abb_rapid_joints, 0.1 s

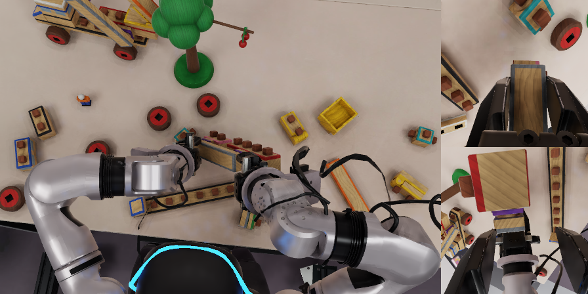R joints -123 -73 64 -41 -101 -73 -29, 228 -54 207, 39 25 -88, -90 -7 -42, 52. L joints -100 51 -83 -25 102 -68 -12, 296 37 88, 49 -22 -84, 87 12 47, 31. Camera 75 -31 917, 27 2 -96, 9 -100 0
T_ROB_R: MoveAbsJ [-123.2,-72.6,64.1,-40.5,-100.8,-73.4,-28.9], vmax, fine, tool0;
T_ROB_R: g_MoveTo 52.0;
T_ROB_L: MoveAbsJ [-100.4,51.1,-83.0,-25.4,102.3,-68.4,-12.4], vmax, fine, tool0;
T_ROB_L: g_MoveTo 31.1;

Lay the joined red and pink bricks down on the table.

T_ROB_R: g_MoveTo 53.2;
T_ROB_L: MoveAbsJ [-104.1,51.5,-87.4,-27.1,102.2,-64.6,-10.7], vmax, fine, tool0;
T_ROB_L: g_MoveTo 0.0;
